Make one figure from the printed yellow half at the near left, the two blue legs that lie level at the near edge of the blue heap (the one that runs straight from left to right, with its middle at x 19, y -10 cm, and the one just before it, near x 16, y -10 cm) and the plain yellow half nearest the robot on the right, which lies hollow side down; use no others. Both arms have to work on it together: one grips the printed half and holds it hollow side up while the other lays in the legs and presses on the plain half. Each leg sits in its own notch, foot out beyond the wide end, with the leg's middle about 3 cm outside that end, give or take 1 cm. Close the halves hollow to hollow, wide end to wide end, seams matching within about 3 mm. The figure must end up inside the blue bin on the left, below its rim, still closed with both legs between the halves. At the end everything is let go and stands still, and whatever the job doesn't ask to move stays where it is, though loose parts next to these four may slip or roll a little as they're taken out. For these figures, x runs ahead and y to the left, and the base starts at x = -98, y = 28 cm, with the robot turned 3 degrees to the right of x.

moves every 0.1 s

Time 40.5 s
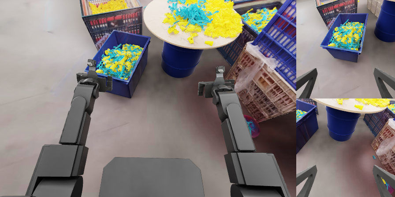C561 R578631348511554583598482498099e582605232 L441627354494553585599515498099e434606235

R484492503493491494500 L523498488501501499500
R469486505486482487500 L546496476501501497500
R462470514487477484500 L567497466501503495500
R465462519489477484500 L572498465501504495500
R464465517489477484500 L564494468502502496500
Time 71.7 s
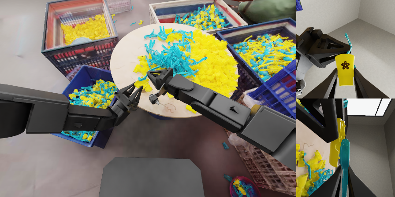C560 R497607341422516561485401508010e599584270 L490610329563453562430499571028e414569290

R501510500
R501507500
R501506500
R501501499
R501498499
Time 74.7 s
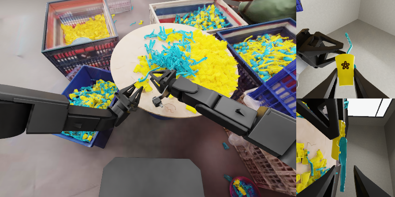C560 R502607337422518560484402508031e603582268 L490610329563454562430500571028e414569290

R535496488491505496500
R538496500485508493500
R539491513482511490500
R540488522481512488500
R539481529483512489500
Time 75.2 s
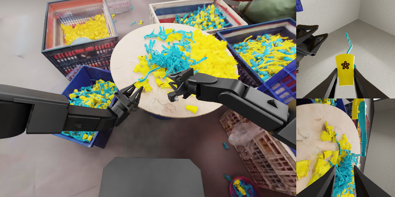C560 R521611338439553559473416547031e613573267 L490610329563454562430500571028e414569290

R541485529481513488500
R543492528479514487500
R547495533479515487500
R548498535479516487500
R543499533478516487500e482487529
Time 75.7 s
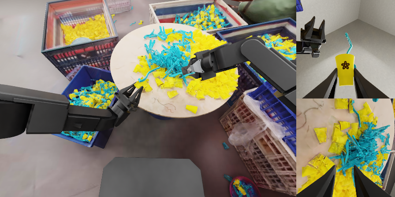C560 R543609347468586540471451582031e612564278 L490610329563454562430500571028e414569290

R536503532479515489500e478486532
R531507532480515490500
R516519530485511492492
R498529529489508494492
R477540521492504497495e459492530
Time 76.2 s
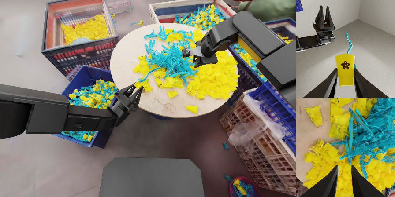C560 R550616361485597521482476595023e599558293 L490610329563454562430500571028e414569290

R467544521496502499500e455493529
R477538517498501498500
R485534514498502498500
R495530510499502497500
R500526507499502498500
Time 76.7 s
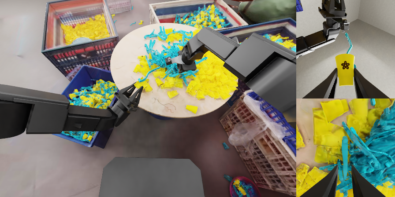C560 R538634367485597519482478596023e583557302 L490610329563454562430500571028e414569290

R503514505
R505504503
R503498504
R502497504
R502497504
R502497504
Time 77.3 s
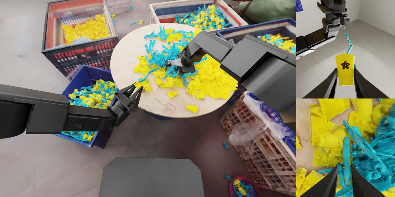C560 R539637368486597519483479596023e580557302 L490610329563454562430500571028e414569290

R501497504
R500499502
hold
hold
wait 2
R499504500
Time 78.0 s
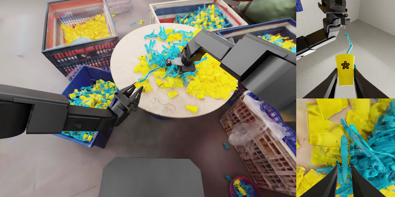C560 R539637368486597519483479596023e580557303 L490610329563454562430500571028e414569290

R499508501
R500510500
R501507500
R501506501
R501507502
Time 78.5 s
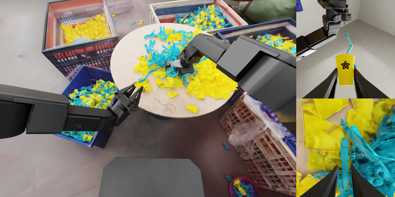C560 R539641369486597519483479596023e577557304 L490610329563454562430500571028e414569290

R500507501
R500505501
R501504501
R501504500
R502504499
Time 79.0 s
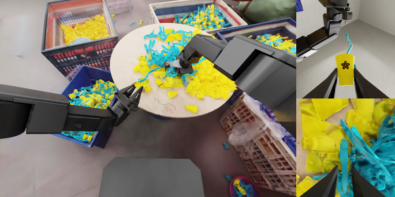C560 R538641369486597519483479596023e575556305 L490610329563454562430500571028e414569290

R502504499
R502504499
R501503499
R502504499
R502503500
R501503499
R502504499
R501504499
R502504499
R502504499
R502505499
R502507500
R503507500
R503506500
R503505500
R504505499
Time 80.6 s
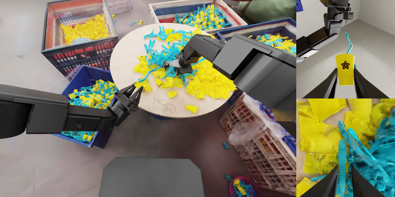C560 R537642370485597519483478596023e574556305 L490610329563454562430500571028e414569290

R505505498500500499477
R505505498500500499477
R504505496498501499490
R502504496499501500491
R501503497499500500491
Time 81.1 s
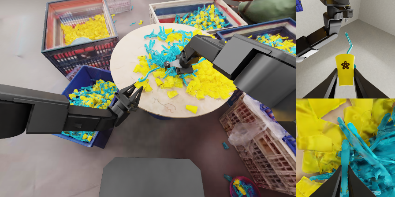C560 R539642370487597520483478596010e573556305 L490610329563454562430500571028e414569290

R500503497
R498502497
R501502498
R500502498
R500502498
R501502498
R501502498
R500502498
R500502498
R500502498
R501502498
R501502498
R500502498
R500493495
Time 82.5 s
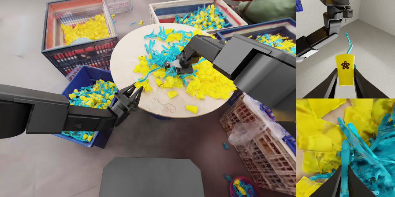C560 R539642370488597519483479596010e575556304 L490610329563454562430500571028e414569290

R502483492
R504468487
R513455490503499503491
R519441491505498504491
R520436488506498503491
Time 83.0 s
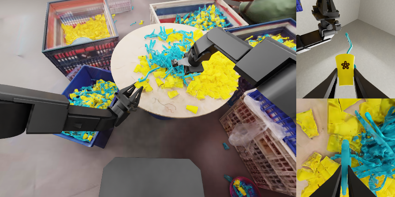C560 R547629360489598515483483597010e592559296 L490610329563454562430500571028e414569290

R509440487511495506491
R498447485515493508491
R481456482520490510491
R468461481525487512491
R457465478528485513491
